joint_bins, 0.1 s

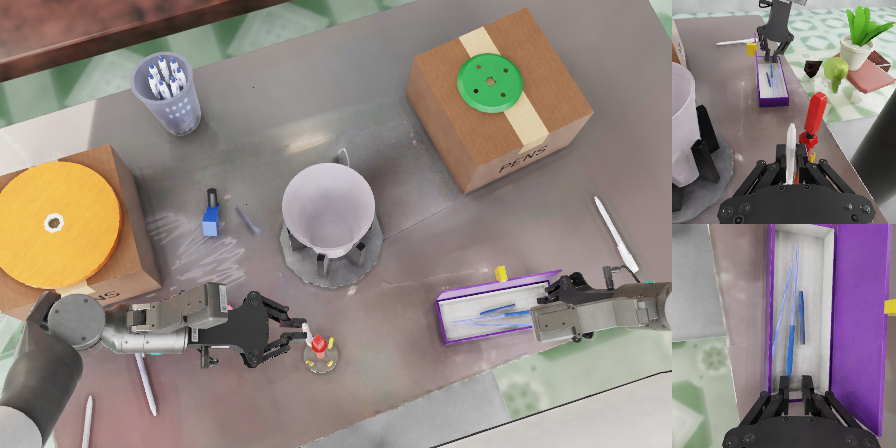R joints 8 68 -76 -91 1 2 3, 192 -284 27, 29 37 -88, 96 -10 27, 12. L joints -31 35 80 -54 -41 -38 -65, 255 53 133, -27 -91 -30, -96 27 5, 10. Camera 117 51 1045, 27 -9 -96, -32 -95 0

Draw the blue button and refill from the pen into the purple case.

128 134 128 121 129 130 128 68 129 124 128 135 127 125 126 0
